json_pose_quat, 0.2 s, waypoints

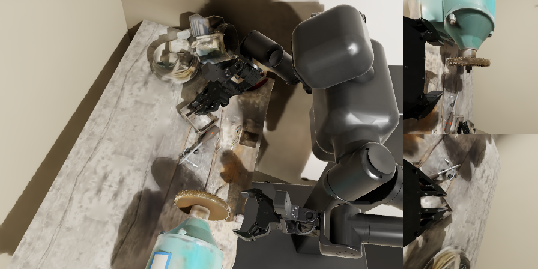R 392 -155 85, 71 21 -67, 29 -96 1, 29. L 258 218 108, 95 -17 -26, -18 -98 1, 107. Camera 309 636 1149, 5 -54 -84, -100 -8 0
{"right": {"position": [0.392, -0.155, 0.085], "rotation": [0.056, -0.903, -0.136, -0.403], "gripper": 0.029}, "left": {"position": [0.258, 0.218, 0.108], "rotation": [0.058, 0.791, -0.067, 0.606], "gripper": 0.107}}

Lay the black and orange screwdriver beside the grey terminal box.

{"right": {"position": [0.410, -0.137, 0.081], "rotation": [0.062, -0.906, -0.169, -0.383], "gripper": 0.027}}
